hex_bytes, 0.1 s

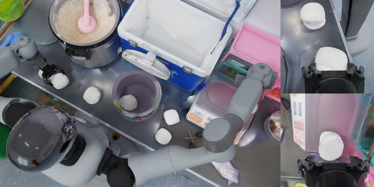R 558 1176 273, 30 95 -12, 38 0 92, 100. L -464 1330 428, 30 92 -27, -67 0 -74, 82. Camera 1397, 0 97 26, 100 0 0

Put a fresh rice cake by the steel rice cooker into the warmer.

80080080080080080003B80A7FB802800800800422
